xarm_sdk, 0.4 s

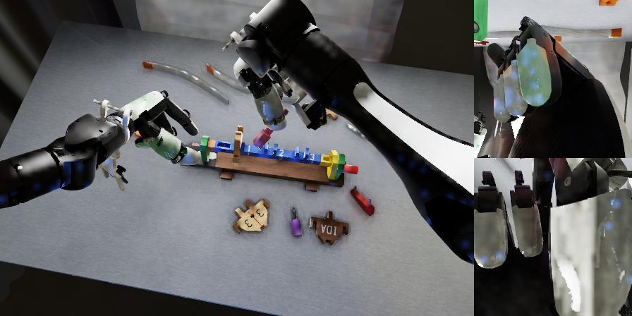R 469 -5 190, -53 2 -84, -83 -19 52, 5, tips 39 88 65, 42 60 72, 24 77 -1, 40 74 -13, 55 71 -26. L 450 147 109, 6 -90 -44, 90 23 -36, 55, tips 17 -113 85, 21 -35 91, 15 -74 14, 32 -73 3, 49 -72 -7. Camera 152 16 750, 40 6 -92, 14 -99 0
right.set_servo_cartesian([468.6, -4.7, 190.2, 148.3, 6.7, -81.3])
right.set_gripper_position(45)
right.move_thumb(38.7, 87.7, 65.0)
right.move_index(42.0, 60.0, 72.2)
right.move_middle(23.9, 77.0, -0.6)
right.move_ring(39.7, 74.1, -13.3)
right.move_little(54.9, 71.3, -26.0)
left.set_servo_cartesian([450.1, 147.1, 108.8, -140.6, 55.5, 138.7])
left.set_gripper_position(498)
left.move_thumb(17.0, -113.1, 85.2)
left.move_index(20.7, -34.7, 91.4)
left.move_middle(15.5, -73.6, 13.5)
left.move_ring(32.0, -73.4, 2.7)
left.move_little(49.1, -72.4, -6.8)

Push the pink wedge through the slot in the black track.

right.set_gripper_position(0)
right.move_thumb(38.8, 87.8, 65.0)
right.move_index(42.0, 59.9, 72.3)
right.move_ring(39.6, 74.1, -13.4)
left.set_servo_cartesian([428.9, 125.4, 139.5, -93.7, 48.6, 189.6])
left.set_gripper_position(398)
left.move_thumb(17.7, -109.9, 85.0)
left.move_index(20.9, -35.9, 91.1)
left.move_ring(32.0, -73.4, 2.8)
